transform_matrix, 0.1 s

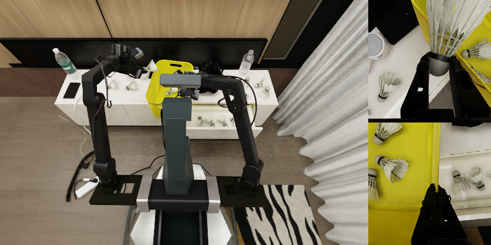R 399 -43 184, 57 -3 -82, -14 -99 -6, 3. L 516 203 234, 51 -54 -67, -73 -68 -1, 23. Camera -198 -29 950, 48 1 -88, 2 -100 0
right matrix: 0.808 -0.138 0.573 0.399 -0.147 -0.989 -0.032 -0.043 0.570 -0.058 -0.819 0.184; gripper: 0.003
left matrix: 0.457 -0.730 0.508 0.516 -0.495 -0.683 -0.537 0.203 0.739 -0.006 -0.673 0.234; gripper: 0.023

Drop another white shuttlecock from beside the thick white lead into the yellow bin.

right matrix: 0.808 -0.138 0.572 0.398 -0.146 -0.989 -0.032 -0.042 0.570 -0.058 -0.819 0.184; gripper: 0.000
left matrix: 0.445 -0.733 0.514 0.524 -0.490 -0.680 -0.546 0.174 0.750 -0.009 -0.662 0.237; gripper: 0.000
